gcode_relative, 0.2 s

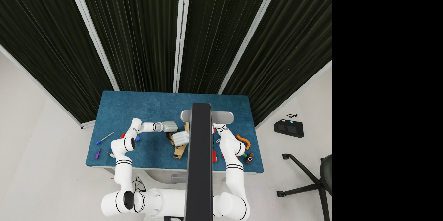R 366 -27 107, 0 0 -100, -34 94 0, 31, tips -10 76 132, -8 129 139, -15 90 84, -33 89 79, -52 94 76. L 415 8 83, -50 -25 -83, 54 -84 -7, 36, tips -7 65 136, -5 122 143, 5 84 86, 23 85 82, 42 91 79. Camera -11 51 1268, 48 1 -88, 4 -100 1

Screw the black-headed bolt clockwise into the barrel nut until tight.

T1 G91 G1 X-0.8 Y0.2 Z-0.7 A0.1 B-0.1 C-13.0 S0.3
T2 G91 G1 X-0.2 Y0.6 Z-0.5 A0.1 B0.0 C-0.1 S0.0
